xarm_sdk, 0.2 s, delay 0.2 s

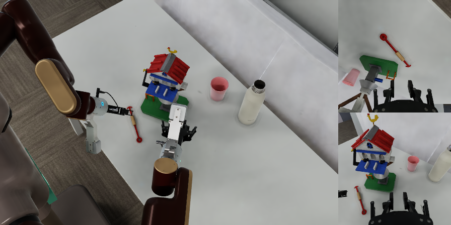R 493 -125 225, 66 58 -49, 66 -75 0, 22. L 398 79 118, 53 11 -84, -53 82 -23, 31. Camera 154 -519 1218, 30 39 -87, 80 -60 0
right.set_servo_cartesian([492.7, -125.1, 224.7, -180.0, -61.0, 41.2])
right.set_gripper_position(282)
left.set_servo_cartesian([397.8, 78.8, 117.5, -164.9, 29.2, -139.7])
left.set_gripper_position(397)

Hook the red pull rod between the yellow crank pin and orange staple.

right.set_servo_cartesian([492.6, -125.0, 224.7, -180.0, -61.0, 41.2])
right.set_gripper_position(297)
left.set_servo_cartesian([412.7, 74.1, 83.5, -171.0, 23.5, -126.2])
left.set_gripper_position(406)
